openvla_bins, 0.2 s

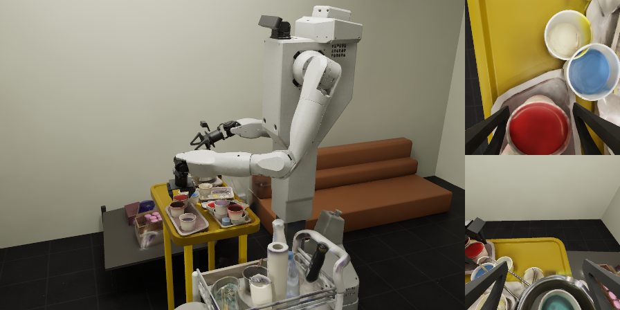R -194 -44 2193, -88 45 -16, -33 -33 89, 89. L -243 197 2013, -9 77 63, 96 -11 27, 78. Camera 937, 0 -94 -34

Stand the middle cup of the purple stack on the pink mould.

128 128 128 128 128 128 255 129 107 122 128 128 128 225
